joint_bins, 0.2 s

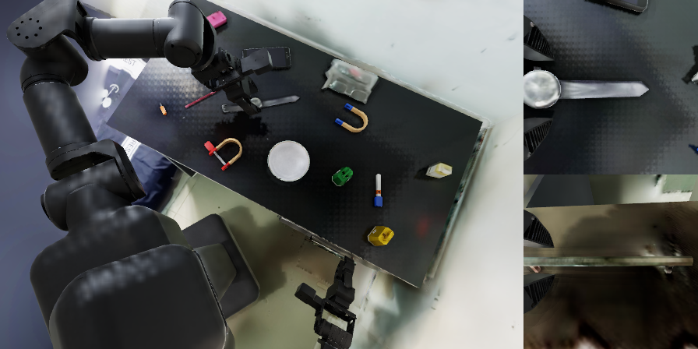R joints 15 -38 9 -108 61 -14 25, 425 -200 -124, 69 44 -58, 49 31 82, 28. L joints 7 90 8 -117 99 61 13, 413 384 27, 40 -15 -90, -35 -94 0, 62. Camera 228 19 808, 11 19 -98, 87 -49 0

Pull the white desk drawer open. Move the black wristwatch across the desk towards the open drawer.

125 129 130 130 129 128 128 54 146 137 133 129 128 113 125 153
